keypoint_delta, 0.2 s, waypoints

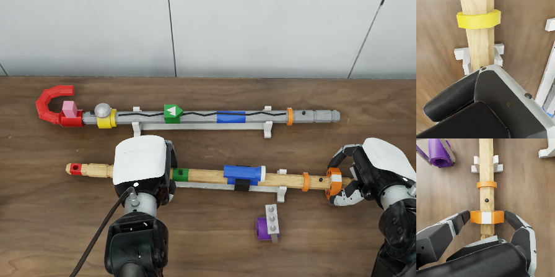R 220 803 326, -42 91 -2, 7 6 100, 52, tips -9 121 183, -8 191 178, -16 123 109, -30 128 112, -51 130 118. L -61 811 345, 34 94 10, 11 -15 98, 21, tips 46 140 167, 43 180 163, 39 129 100, 54 130 101, 76 130 103. Camera 844, 0 89 46, 100 0 0

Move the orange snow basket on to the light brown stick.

R488500505505502537497498443t500499500i500500500m500500500 L500500500498503479503497521t500500500i500500500
